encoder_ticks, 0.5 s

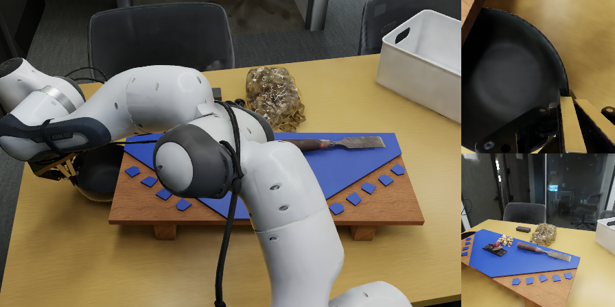R joints 22 47 32 -73 -33 107 31, 549 471 69, 3 -13 -99, -44 89 -13, 3. Camera -253 185 920, 70 -9 -71, -13 -99 0
2295,2581,2408,1223,1678,3262,2401,3

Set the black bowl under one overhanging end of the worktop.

2297,2581,2406,1223,1678,3262,2401,36
